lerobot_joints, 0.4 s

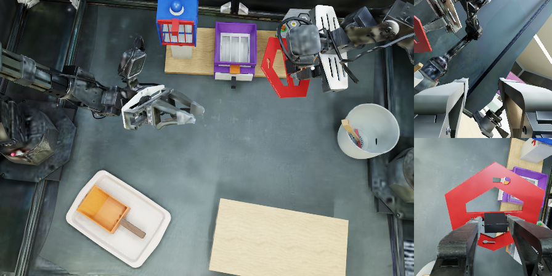R joints -29 -16 17 13 59 -50, 150 -121 250, 6 51 -86, 95 25 21, 28. L joints 16 2 60 22 -87 -55, 23 64 260, -13 -92 37, -66 36 66, 33. Camera -225 24 916, 29 2 -96, 10 -99 1
{"right_j1.pos": -29.0, "right_j2.pos": -15.9, "right_j3.pos": 17.3, "right_j4.pos": 13.1, "right_j5.pos": 59.2, "right_j6.pos": -50.3, "right_grip.pos": 43, "left_j1.pos": 16.0, "left_j2.pos": 1.7, "left_j3.pos": 60.3, "left_j4.pos": 22.4, "left_j5.pos": -86.8, "left_j6.pos": -55.1, "left_grip.pos": 51}

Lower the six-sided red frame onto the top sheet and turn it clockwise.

{"right_j1.pos": -37.9, "right_j2.pos": -4.7, "right_j3.pos": 3.5, "right_j4.pos": 10.1, "right_j5.pos": 74.9, "right_j6.pos": -57.1, "right_grip.pos": 26, "left_j1.pos": 18.8, "left_j2.pos": -14.0, "left_j3.pos": 66.4, "left_j4.pos": 26.7, "left_j5.pos": -73.9, "left_j6.pos": -51.6, "left_grip.pos": 52}
